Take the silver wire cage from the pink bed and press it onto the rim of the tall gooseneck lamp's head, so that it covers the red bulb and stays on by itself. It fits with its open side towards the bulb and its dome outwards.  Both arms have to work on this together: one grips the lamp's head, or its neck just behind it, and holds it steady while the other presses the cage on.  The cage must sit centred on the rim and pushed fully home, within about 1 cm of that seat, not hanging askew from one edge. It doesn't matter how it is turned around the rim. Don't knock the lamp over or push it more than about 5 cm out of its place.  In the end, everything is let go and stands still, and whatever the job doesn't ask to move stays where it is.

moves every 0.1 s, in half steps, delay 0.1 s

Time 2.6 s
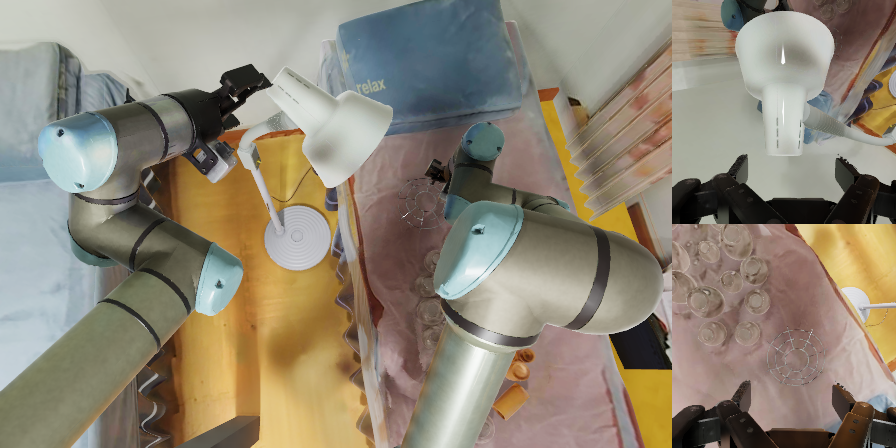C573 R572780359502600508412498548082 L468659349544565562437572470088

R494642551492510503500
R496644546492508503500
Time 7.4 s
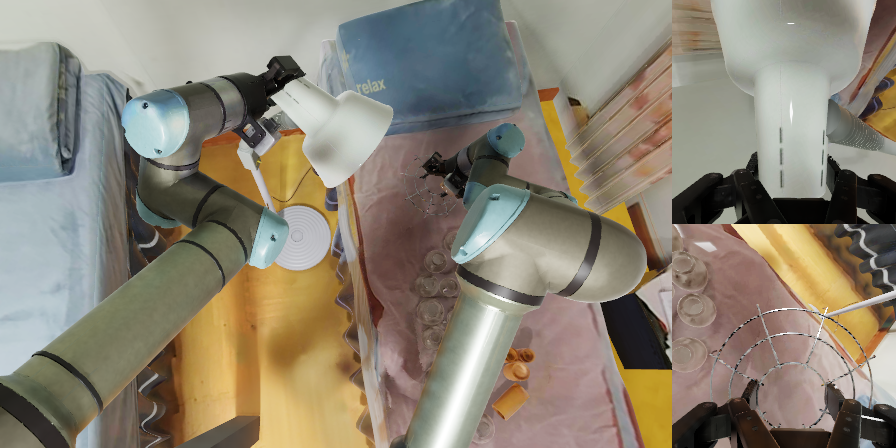C573 R566788367461592511428463559069 L480675367543565563437572469064

R480390472526510552490
R478402472530512550490
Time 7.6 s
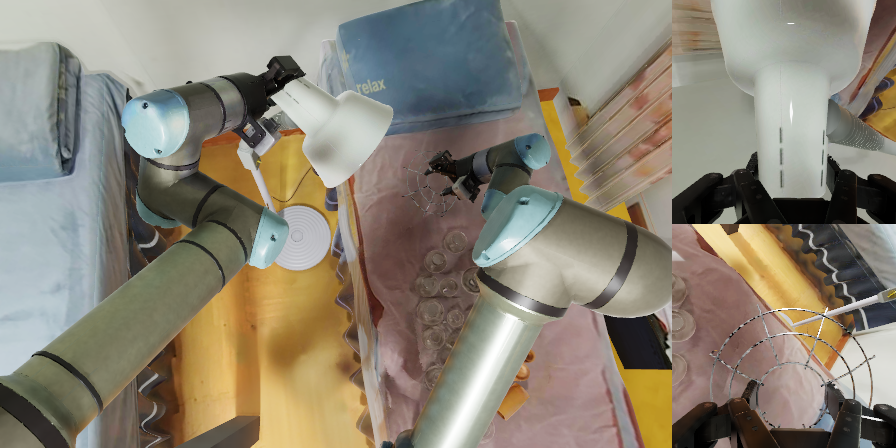C573 R564778364447582520438446557069 L480675367543565563437572469064

R479404470530512550490
R477410470534512549490
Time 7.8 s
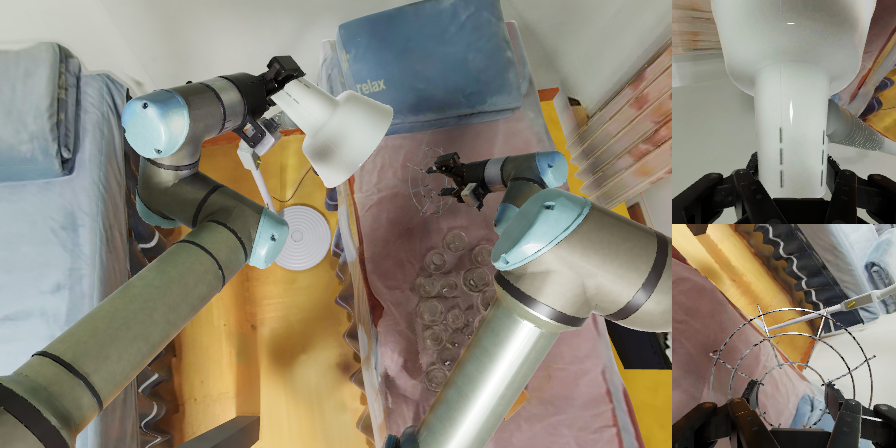C573 R561770361435571529450432554069 L480675367543565563437572469064

R477410468534512547490
R475414468538512545490
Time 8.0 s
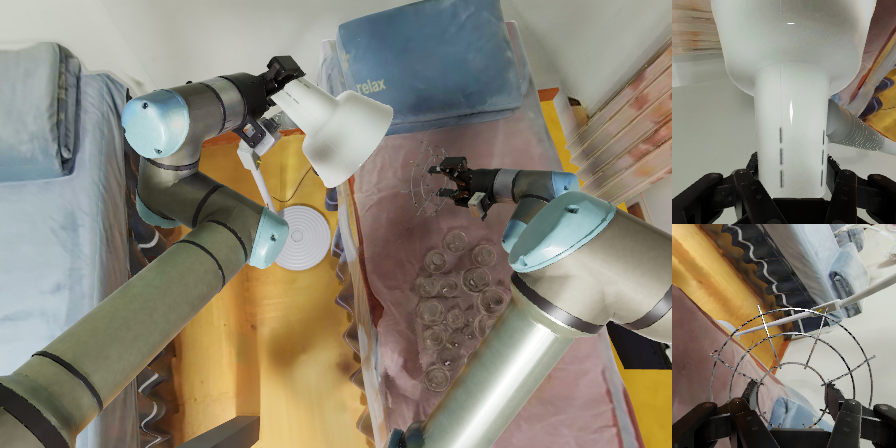C573 R559762359427556539464420547069 L480675367543565563437572469064

R475412466538512543490
R473414464540512543490
